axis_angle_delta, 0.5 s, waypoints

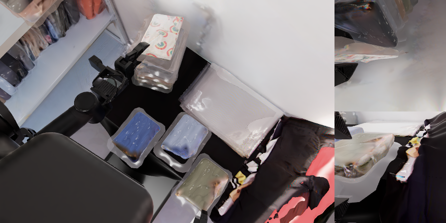R 53 -358 38, 81 26 -53, -51 -16 -85, 94. L 465 269 275, 97 2 -25, 25 9 96, 24. Camera 194 -49 1044, 14 11 -98, 60 -80 0

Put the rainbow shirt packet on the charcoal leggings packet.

right position: 0.0 0.0 0.0; gripper: 9.4
left position: 1.3 -0.3 -3.5; rotation: 0.31 0.94 -0.11 6.0; gripper: 4.9
